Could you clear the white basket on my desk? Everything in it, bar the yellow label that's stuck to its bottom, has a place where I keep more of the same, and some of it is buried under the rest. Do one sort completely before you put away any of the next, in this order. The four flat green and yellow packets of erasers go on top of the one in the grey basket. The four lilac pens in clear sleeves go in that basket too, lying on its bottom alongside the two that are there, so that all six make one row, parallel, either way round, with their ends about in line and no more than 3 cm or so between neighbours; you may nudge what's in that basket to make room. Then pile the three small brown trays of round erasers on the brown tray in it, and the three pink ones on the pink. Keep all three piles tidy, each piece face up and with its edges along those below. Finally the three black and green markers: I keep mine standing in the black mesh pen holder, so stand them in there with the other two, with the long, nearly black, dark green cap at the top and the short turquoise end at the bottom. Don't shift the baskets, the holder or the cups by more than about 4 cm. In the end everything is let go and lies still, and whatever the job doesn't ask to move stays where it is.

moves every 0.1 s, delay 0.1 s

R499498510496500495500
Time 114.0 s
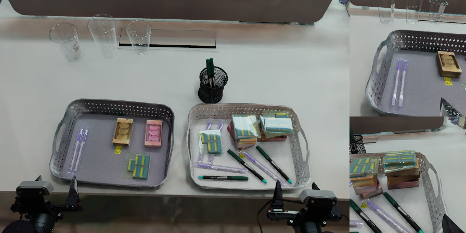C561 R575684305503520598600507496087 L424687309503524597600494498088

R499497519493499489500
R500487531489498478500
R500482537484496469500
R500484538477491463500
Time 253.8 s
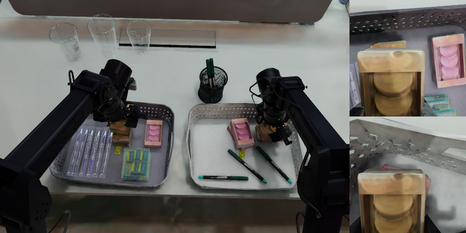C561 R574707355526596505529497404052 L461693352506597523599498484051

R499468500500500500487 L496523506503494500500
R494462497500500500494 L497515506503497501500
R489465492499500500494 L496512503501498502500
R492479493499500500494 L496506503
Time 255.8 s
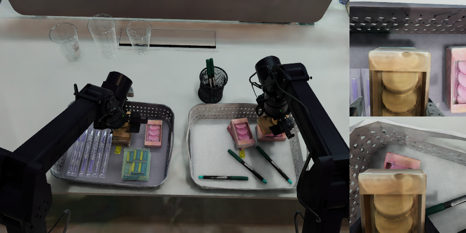C561 R570693353527596505528497404051 L459702353504597526600498492062

R444501473500509501500
R436502468499513501500
R435503466499515500500
R437510466499515500500
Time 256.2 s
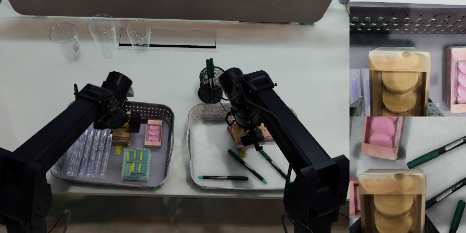C561 R548692344527596504519498402051 L459702353504597526600498492062

R440518467499515501500
R458531476499512501500
R474540484498510500500
R489539494498506500500
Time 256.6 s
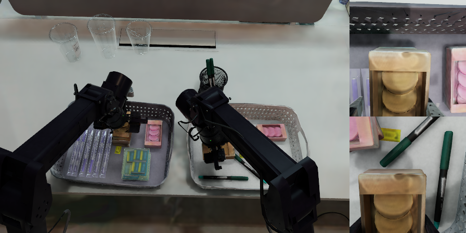C561 R528699333528596500505499400051 L459702353504597526600498492062

R495532497499503501500
R497521498
R497515498
R498509498
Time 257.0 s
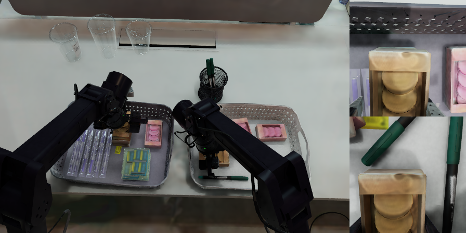C561 R527709333528596499501499400051 L459702353504597526600498492062

R499507497
R499505496498500500514
R499505496498500500511
R499505496498500500507
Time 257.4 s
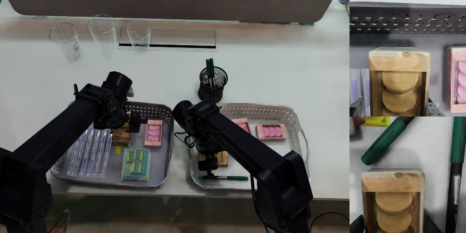C561 R527710333528596500500500400058 L459702353504597526600498492062

R499505496
R499504497
R499502498
hold
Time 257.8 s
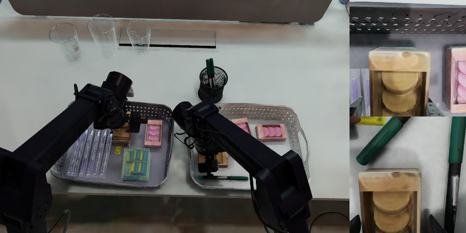C561 R527711332528596498500498400061 L459702353504597526600498492062

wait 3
R500489500 L500487500
R500477500 L500474500
R510469498 L513470495499508501500
R521466495 L525473489498515502500
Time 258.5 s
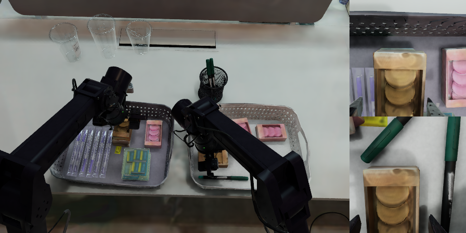C561 R527707332528596498500498400061 L460697354504597526600499491062

R542470491 L542483482496526502500
R559478488 L551494478495534502500
R568484488 L554501476494541502500
R568487490 L554500478495544501500
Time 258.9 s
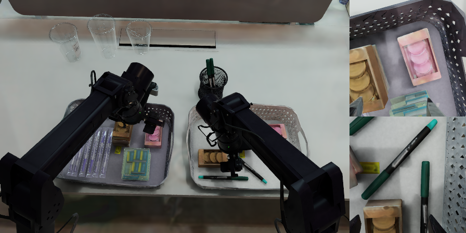C561 R544697327527596496498496400061 L476690348509597521591501459062

R568488490502497499500 L552500479497545500500
R568488490502497499500 L551501478497545499500
R564489491501497499500 L552501478498545497500
R559490492501497499500 L554502477499545496500
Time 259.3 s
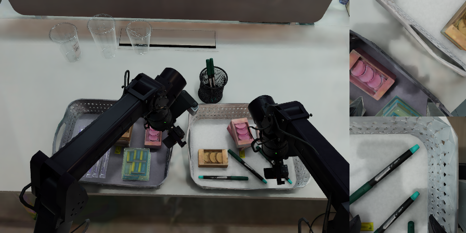C561 R570693322527596496498497400061 L496690342517598510556499417062

R544493494501497499500 L553505478500540495500
R533494496501497499500 L552508478500536495500
R517496499501497499500 L539511482500525496500
R507497501 L527513486499517498500
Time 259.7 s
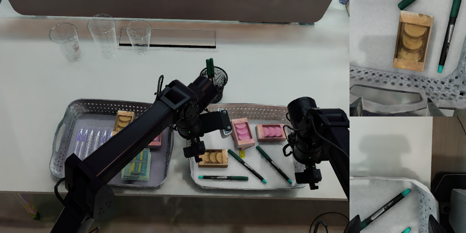C561 R585691319526596496499496400061 L516693334525597501512498401062

R502498502 L514507494500508498500
R502498502 L505503497499504498500
R502498502 L502499498
R501498501 L502496499
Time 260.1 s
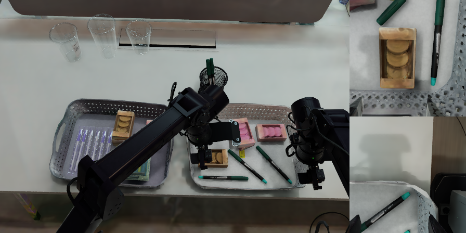C561 R586691319527596497500497400061 L521697332525597498502498400062

R501498501 L502496499
L502495499
L502495499
L502496499
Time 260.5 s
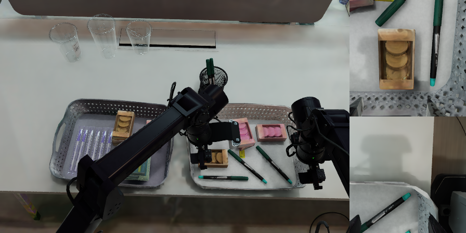C561 R586691320527596497500497400061 L521697332526597497501497400062

L501498499
hold
hold
hold
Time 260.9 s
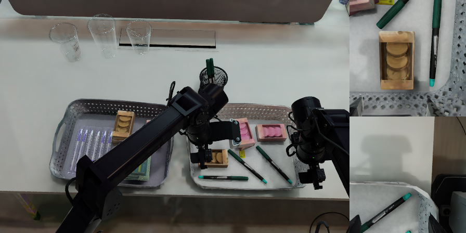C561 R586691320527596497500497400061 L521696332527596498501497400062

hold
L506511501
L512521501
L516536502
L517545501
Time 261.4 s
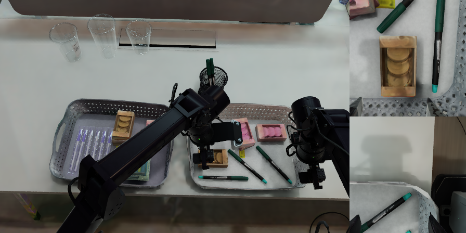C561 R586691320527596498500497400061 L524699332527596498500498400062

L511539502
L504529502
L501517502
L500511503
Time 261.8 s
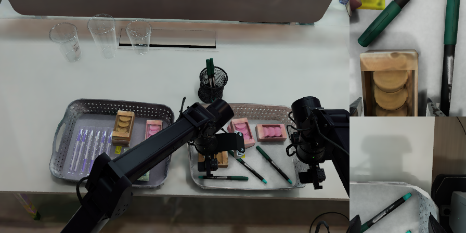C561 R586691320527596498500497400061 L527712332527596497499497400062

L500505503
L499503502
L499503502500499501494
L499502501500499501494
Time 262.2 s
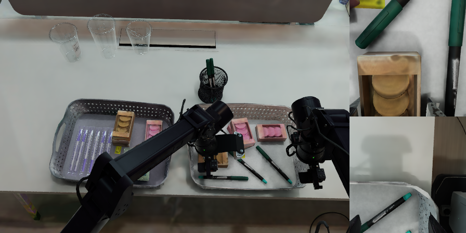C561 R586691320527596498500497400061 L528714332527596497499497400061

L499502501500499501487
L498504501500499501487
L498504501500499501487
L498504501500499501487
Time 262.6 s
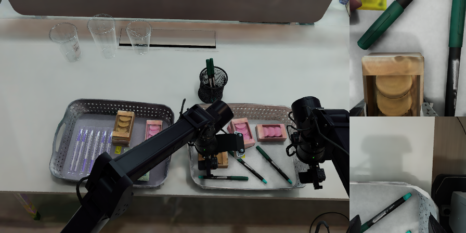C561 R586691320527596498500497400061 L528714332528596497499498400051

L498503501500500501494
L498503500500500501494
L498492500500500501494
L498480500500500501504
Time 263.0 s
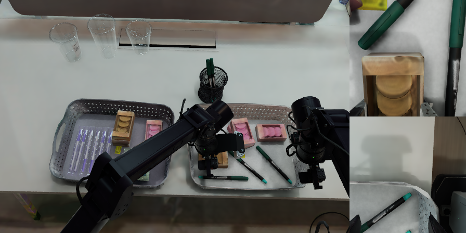C561 R586691320527596498500497400061 L528713332527596498500498400050

L496464501501500499500
L495451501503500496500
L494455501503500496500
L495459502504501495500
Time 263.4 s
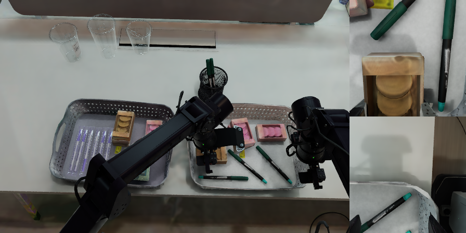C561 R586691320527596498500497400061 L525704333527596499501499400051

L498477500502501497500
L500487499
L502492498
L502493499
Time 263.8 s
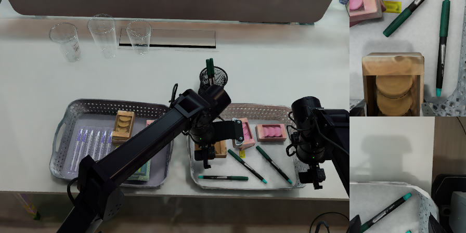C561 R586691320527596498500497400061 L524697334529596501502501400051

L503493499
L503493499
L502494499
L501497498
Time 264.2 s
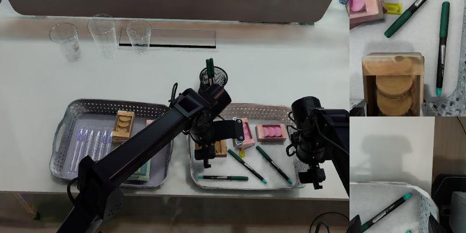C561 R586691320527596498500497400061 L524696334529596502501501400051

L502497498
L502497500
L501497500
hold
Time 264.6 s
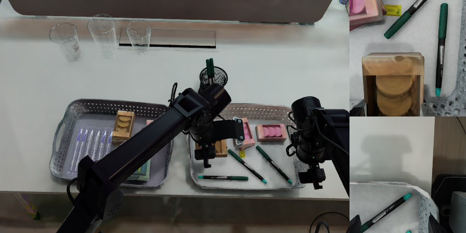C561 R586691320527596498500497400061 L525695334530595501501501400051

hold
hold
hold
R493500505501494501511 L493492502500497500500
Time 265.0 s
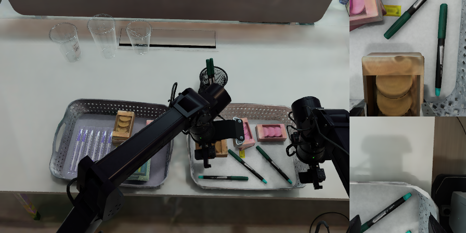C561 R586691320527596498500497400061 L525695334530595501501501400051

R485500509501487502511 L486484505499493501500
R476500516502473503506 L471478510498484502500
R470499520503462504500 L458477513497476504500
R468499522505453503500 L449483517497468505500
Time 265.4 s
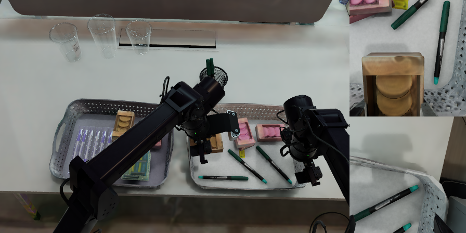C561 R580690323525597505523499403071 L518689335529596503512499401051

R469500521506449501500 L447491517496464505500
R470500522508447498500 L448498518497461504500
R470499522509446496500 L449500519499460504500
R469498523511446493500 L450500519501459503500
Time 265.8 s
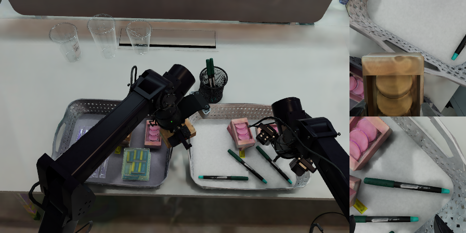C561 R570690330516596525575504434071 L499685341521597509553497415051

R468498523513447490500 L450500519501458502500
R467497524513452489500 L448500520502459501500
R467496525513457489500 L447501520503460501500
R472496521511468491500 L446504520504463500500
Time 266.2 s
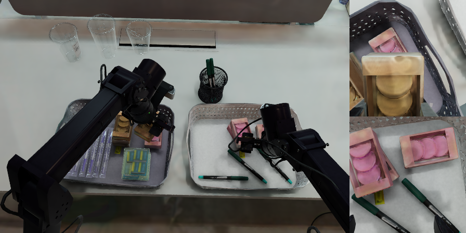C561 R559690337506589544600498491071 L479685347512598518587498451051

R477499516508478493500 L447506520504466500500
R486499510504488497500 L459515517504475500500
R494500506502495499500 L471522513503483500500
R498499504 L487523508502491501500
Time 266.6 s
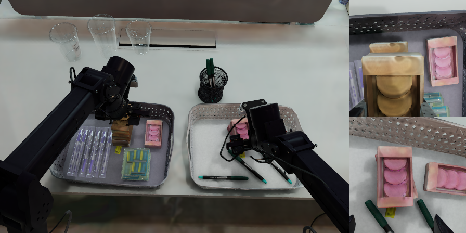C561 R552690341501586551598490516071 L462689352505597524599498486051

R498498504 L495520506502496501500
R498498504 L497515504502498501500
R498499503 L497511503
R498499503 L498505504
